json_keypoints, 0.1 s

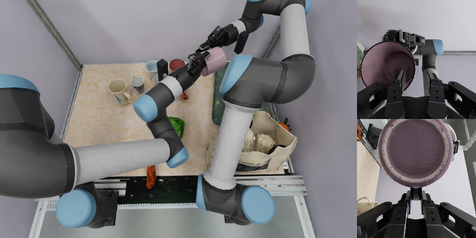R 565 -152 373, -56 83 0, 0 0 100, 15. L 463 -143 417, 72 -70 -4, 3 -3 100, 34. Camera -7 -45 909, 44 0 -90, -2 -100 -1
{"right": {"points": [631.8, -251.0, 372.9, 564.6, -151.6, 355.5, 564.7, -151.5, 390.3]}, "left": {"points": [376.8, -59.2, 422.5, 463.6, -143.6, 444.1, 462.1, -141.8, 390.2]}}

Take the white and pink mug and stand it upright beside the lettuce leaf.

{"right": {"points": [631.8, -251.1, 372.8, 564.6, -151.7, 362.4, 564.6, -151.7, 382.7]}, "left": {"points": [388.1, -51.9, 422.4, 469.0, -142.1, 444.3, 467.5, -140.2, 389.8]}}
